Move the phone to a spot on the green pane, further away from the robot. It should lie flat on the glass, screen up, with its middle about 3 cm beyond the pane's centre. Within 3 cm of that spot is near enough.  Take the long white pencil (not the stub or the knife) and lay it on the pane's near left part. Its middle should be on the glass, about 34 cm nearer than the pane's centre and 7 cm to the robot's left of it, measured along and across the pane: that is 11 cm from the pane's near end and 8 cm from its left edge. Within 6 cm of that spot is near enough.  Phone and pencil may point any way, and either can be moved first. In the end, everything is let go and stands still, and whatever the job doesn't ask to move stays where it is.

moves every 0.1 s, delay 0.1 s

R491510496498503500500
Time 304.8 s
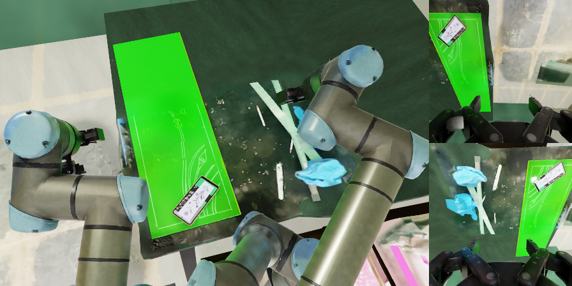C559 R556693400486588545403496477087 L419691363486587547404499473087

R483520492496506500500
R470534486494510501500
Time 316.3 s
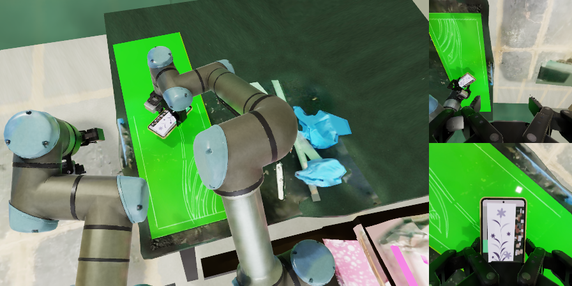C559 R462780445500600500419500558081 L419691363486587547404499473087

R487523541
R490527531
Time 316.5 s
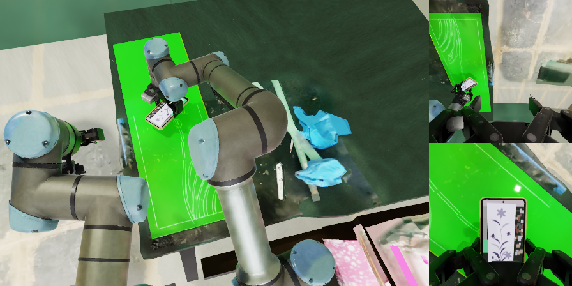C559 R459783455500600500419500558081 L419691363486587547404499473087

R496530514
R498527508
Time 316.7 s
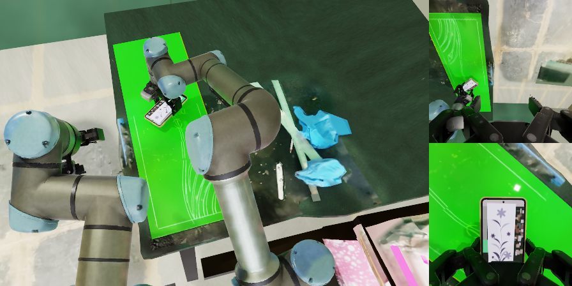C559 R457788459500600499419501558081 L419691363486587547404499473087

R501519501
R501514501
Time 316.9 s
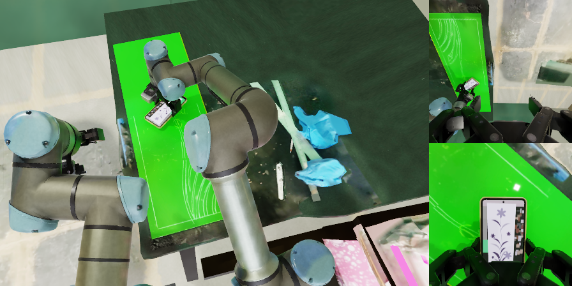C559 R457792460500600499419500558081 L419691363486587547404499473087

R501506500
R501504500
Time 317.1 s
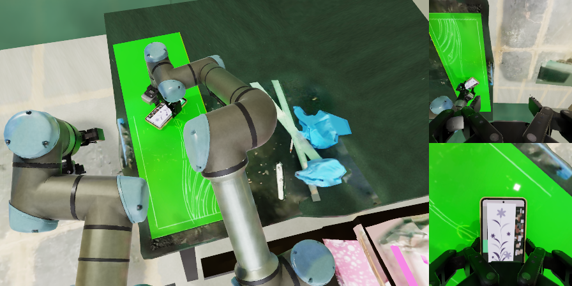C559 R457794460500600499419500558081 L419691363486587547404499473087

hold
hold
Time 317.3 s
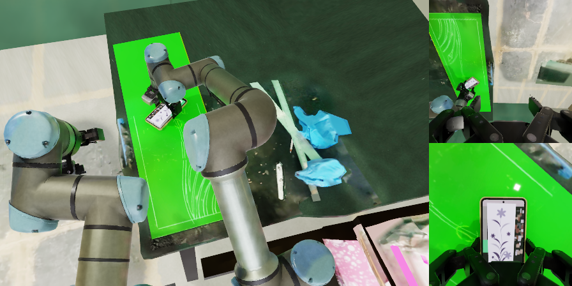C559 R457794460500600499419500558081 L419691363486587547404499473087

hold
R500501500500500500514
R500500500500500500507
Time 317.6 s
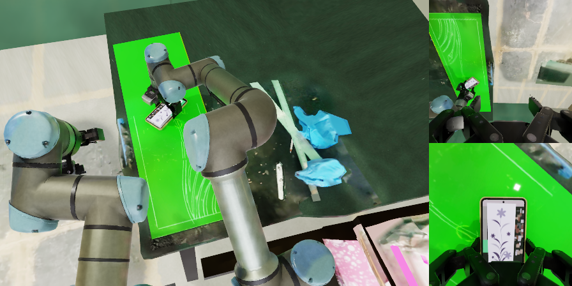C559 R457794460500600499419500558081 L419691363486587547404499473087

R500499500500500500507
hold
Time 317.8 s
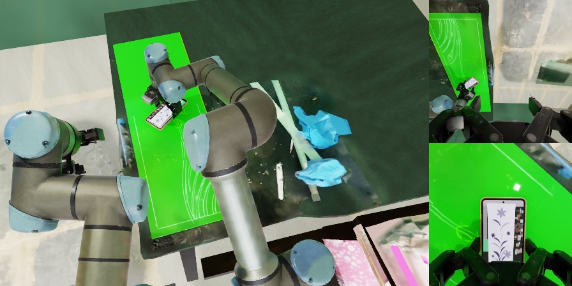C559 R457794460500600499419500558086 L419691363486587547404499473087

R500489500
R500479500
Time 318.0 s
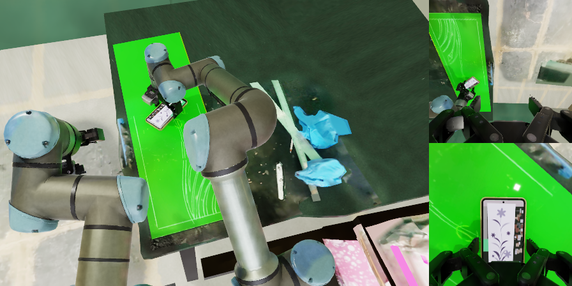C559 R457794460500600499419501558088 L419691363486587547404499473087

R508463500500498500500
R515454500500496500500
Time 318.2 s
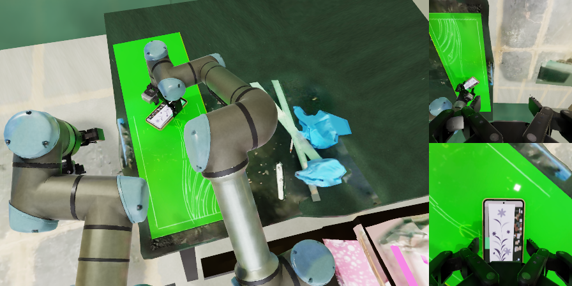C559 R457790460500600499419501558088 L419691363486587547404499473087

R538461500500489500500
R555474499500484500500
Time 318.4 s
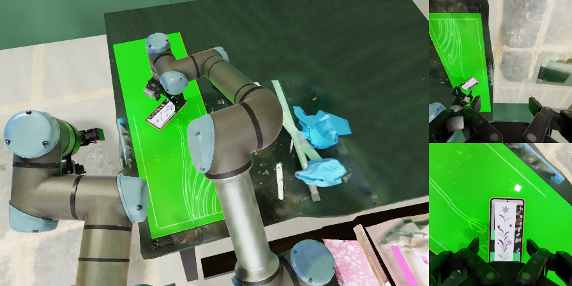C559 R459784460500600499417501556088 L419691363486587547404499473087

R570489498501480501500
R571494498501480501500
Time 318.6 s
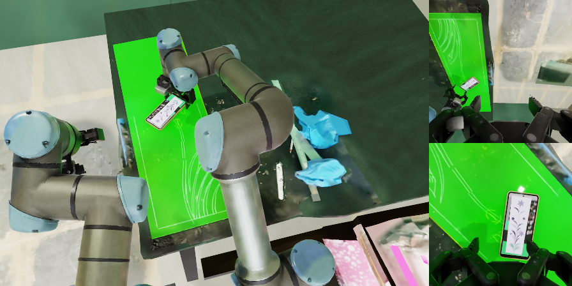C559 R469779460501600499412501548088 L419691363486587547404499473087

R571498498501480500500
R571498499500480500500
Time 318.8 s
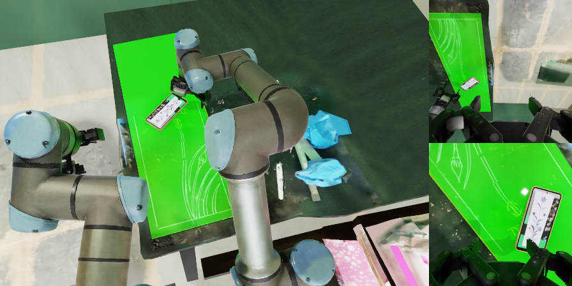C559 R482778459500600499407500537088 L419691363486587547404499473087

R571498499500480500500
R572499498500480500500
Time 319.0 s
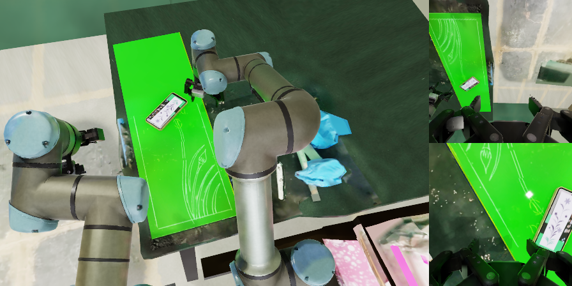C559 R498778459500600499402500521088 L419691363486587547404499473087

R571499498500480500500
R571499498500480500500
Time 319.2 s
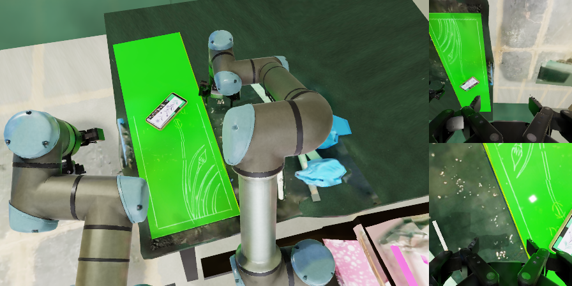C559 R511779458500600499400500509088 L419691363486587547404499473087

R571499499500480500500
R570499498501480500500
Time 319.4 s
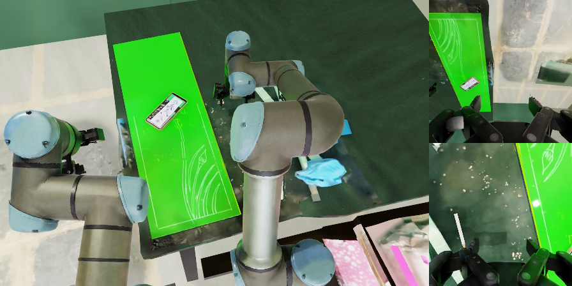C559 R524779458500600499400500496088 L419691363486587547404499473087

R563502499501484500500
R555505499500488500500
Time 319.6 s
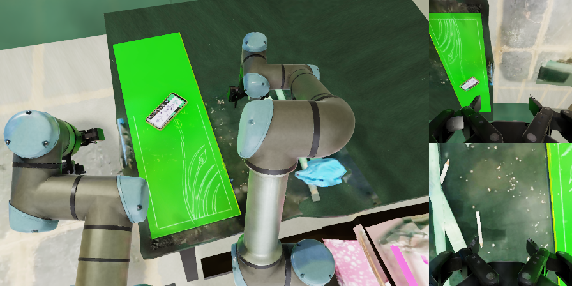C559 R537779457501600499401500483088 L419691363486587547404499473087

R535512499500495500500
R521516499
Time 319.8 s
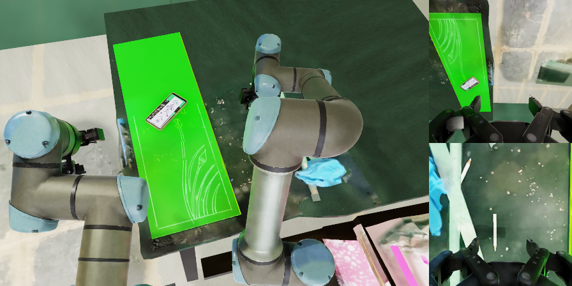C559 R544780457500600499402500478088 L419691363486587547404499473087

R506513499
R502506500
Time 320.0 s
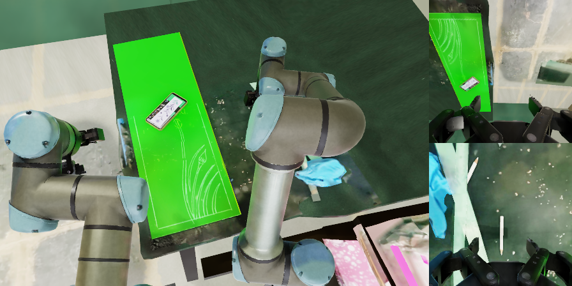C559 R549783457501600500403500476088 L419691363486587547404499473087

hold
hold
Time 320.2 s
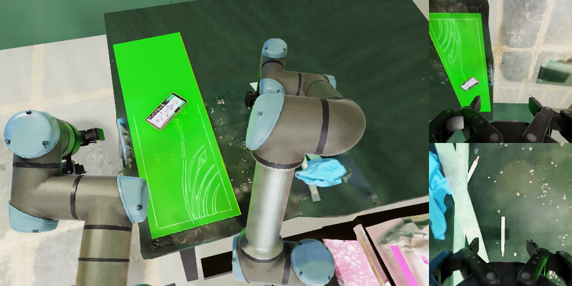C559 R550784457501600499403500476088 L419691363486587547404499473087

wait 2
R500501500500500500460
R500502500500500500460
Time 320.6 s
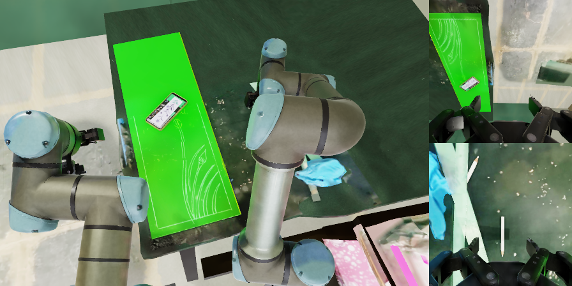C559 R550784457501600499403500476087 L419691363486587547404499473087

R500504500500500500460
R500506500500500500460
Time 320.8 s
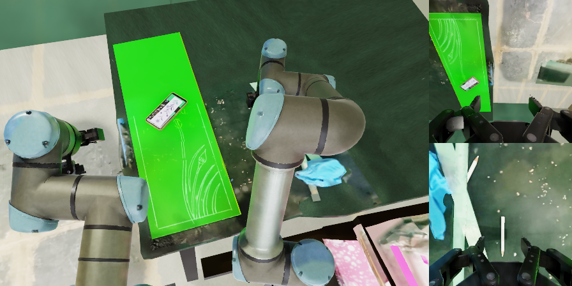C559 R550784457501600500403500476063 L419691363486587547404499473087

R499513500500500500474
R498518499500500500482
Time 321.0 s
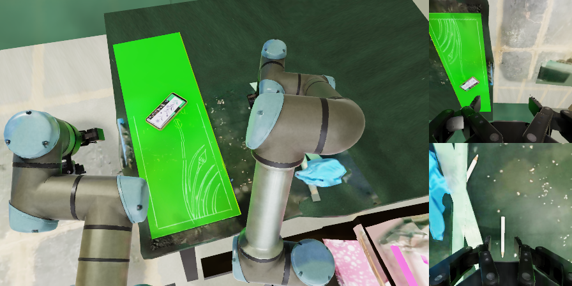C559 R550786457501600500403500476041 L419691363486587547404499473087

R498520499500500500493
R499518499
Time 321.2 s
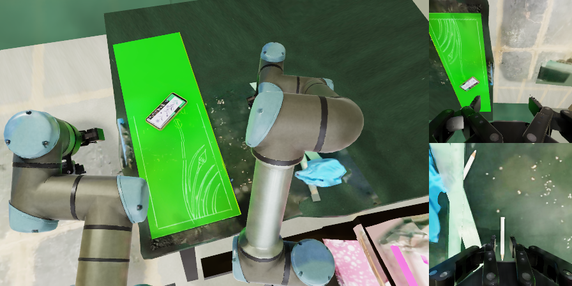C559 R549788457501600500403500476029 L419691363486587547404499473087

R500514499
R500511499
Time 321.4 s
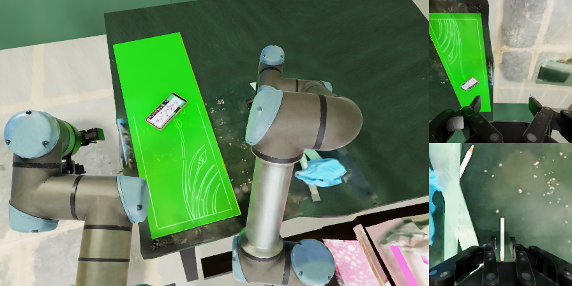C559 R549792457501600500403500476029 L419691363486587547404499473087

R500505499
R500502500
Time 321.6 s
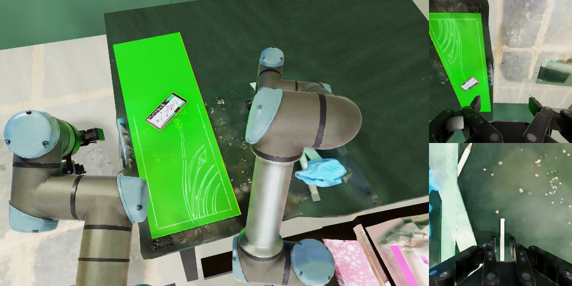C559 R549794457501600500403500476029 L419691363486587547404499473087

hold
hold
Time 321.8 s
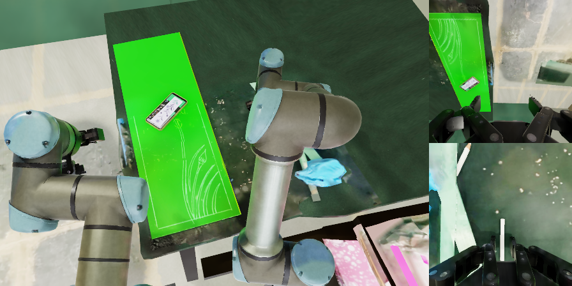C559 R549794457501600500403500476029 L419691363486587547404499473087

R500500500500500500471
R500500500500500500471
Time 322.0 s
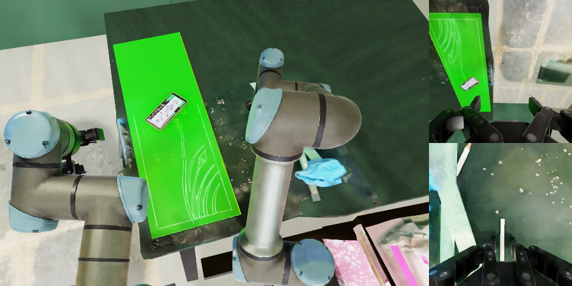C559 R549794457501600500403500476029 L419691363486587547404499473087

R500499500500500500472
R500499500500500500488
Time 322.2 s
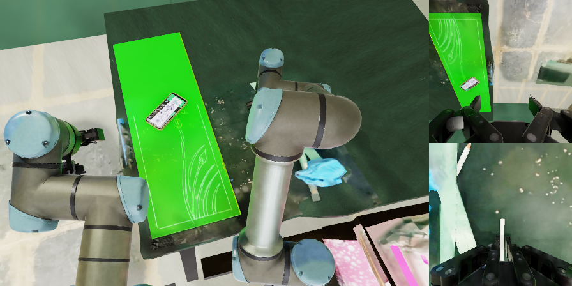C559 R549794457501600500403500476009 L419691363486587547404499473087

R500493500500500500494
R500487500500500500494
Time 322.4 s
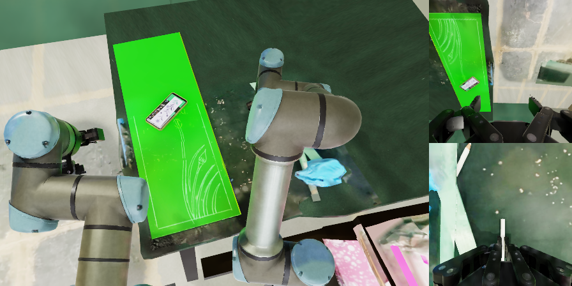C559 R549794456501600499403500476006 L419691363486587547404499473087

R500474500500500500494
R500466500
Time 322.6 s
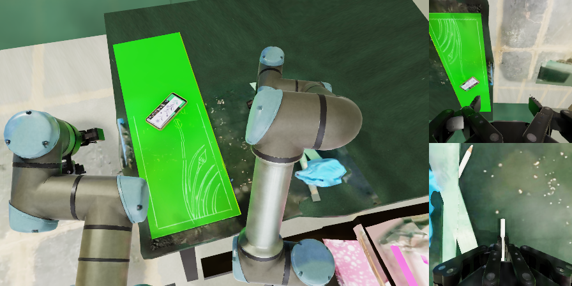C559 R549792456501600499403500476006 L419691363486587547404499473087

R500474501
R500489501
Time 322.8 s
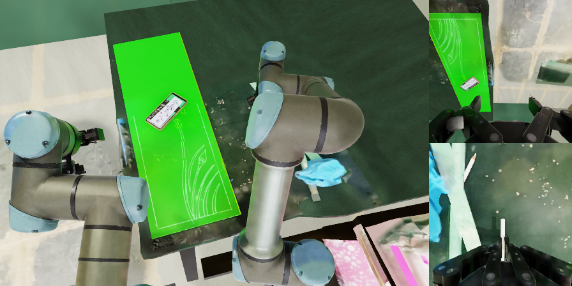C559 R549787456501600499403500476006 L419691363486587547404499473087

hold
hold
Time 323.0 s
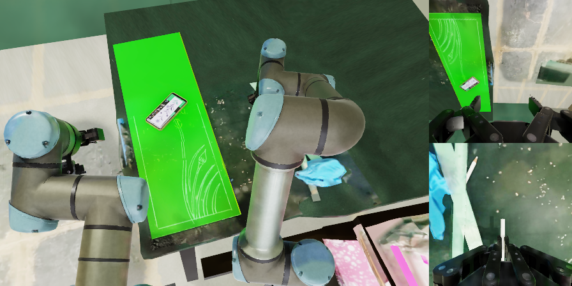C559 R549784457501600499403500476006 L419691363486587547404499473087

R490496489
R480491478
R466489461
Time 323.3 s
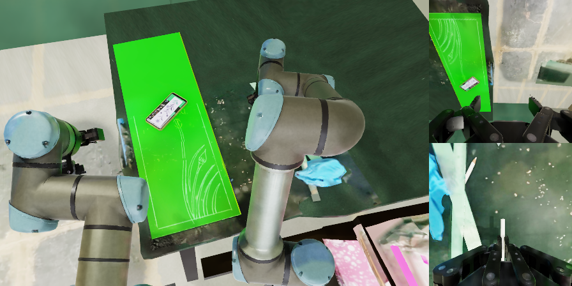C559 R547783455501600499403500477006 L419691363486587547404499473087

R459490454
R452493446
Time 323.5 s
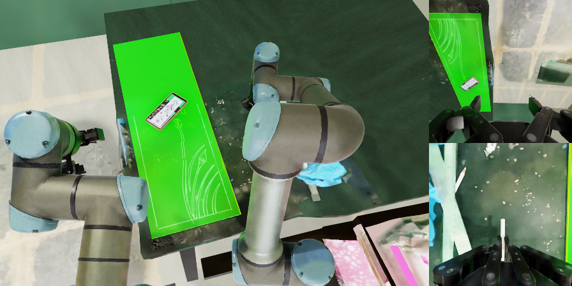C559 R541781447501600499403500477006 L419691363486587547404499473087

R451495445
R450497444
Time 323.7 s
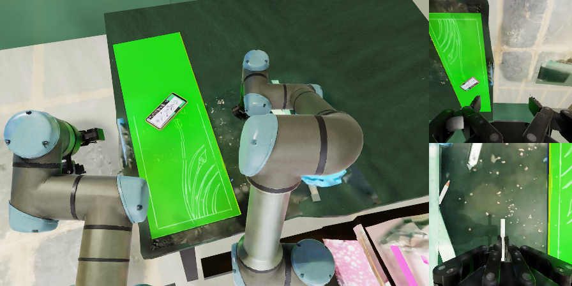C559 R534780440501600499403500476006 L419691363486587547404499473087

R450499444
R449499444
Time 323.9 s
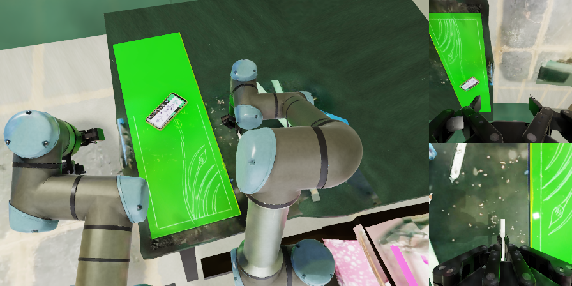C559 R525780430501600499403500476006 L419691363486587547404499473087

R450500444
R449499444
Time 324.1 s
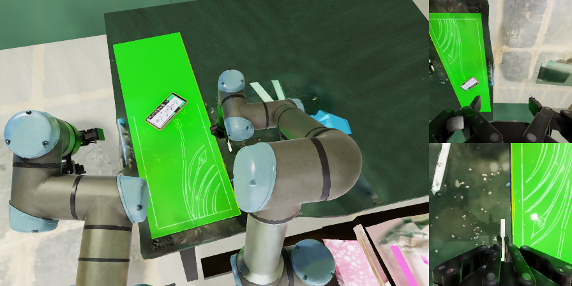C559 R513780417501600499403500476006 L419691363486587547404499473087

R450500443
R449499443
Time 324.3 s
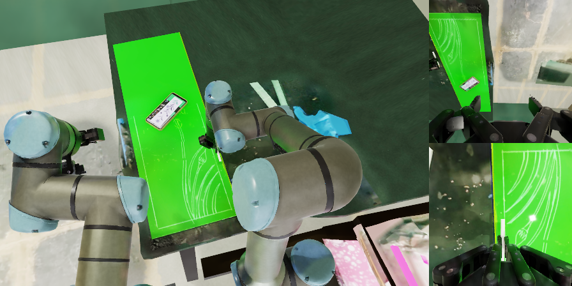C559 R506780410501600499403500476006 L419691363486587547404499473087

R450500443
R450500444
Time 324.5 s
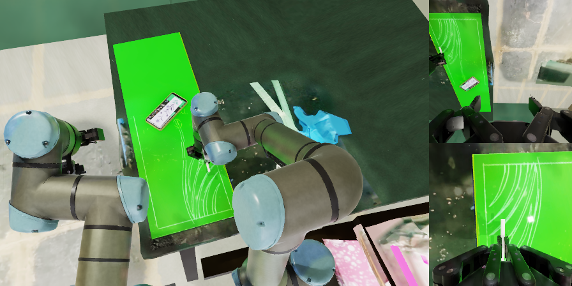C559 R494780397501600499403500476006 L419691363486587547404499473087

R450500444
R452503446
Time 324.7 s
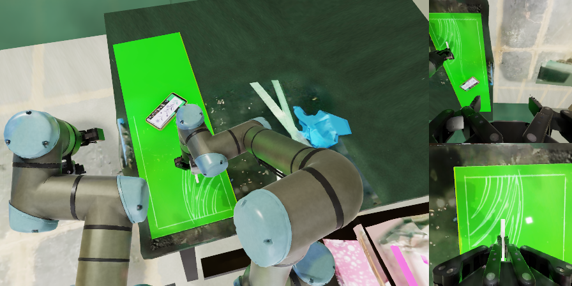C559 R485780387501600499403501476006 L419691363486587547404499473087

R454506448
R463515458
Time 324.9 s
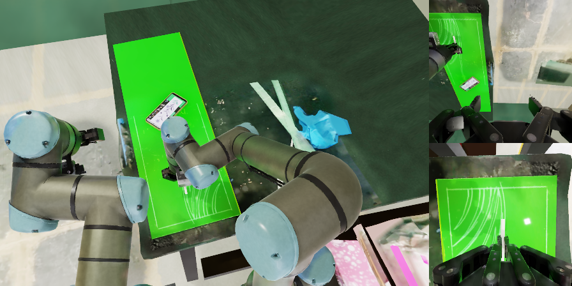C559 R478780379501600499403501476006 L419691363486587547404499473087

R470522466
R484527482
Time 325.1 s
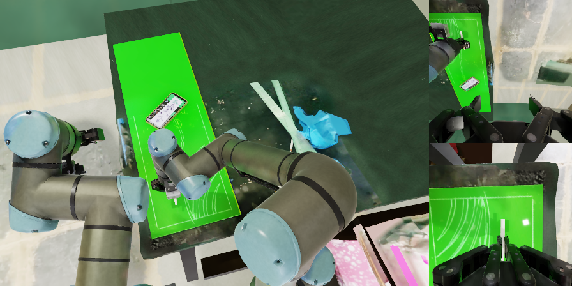C559 R469783370501600500403500476006 L419691363486587547404499473087

R492528490
R499521498
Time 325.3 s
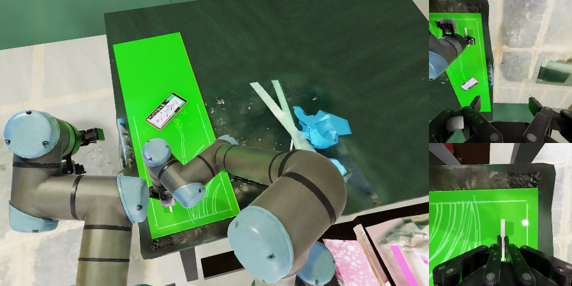C559 R466788366500600500403500476006 L419691363486587547404499473087

R500513498
R501505499
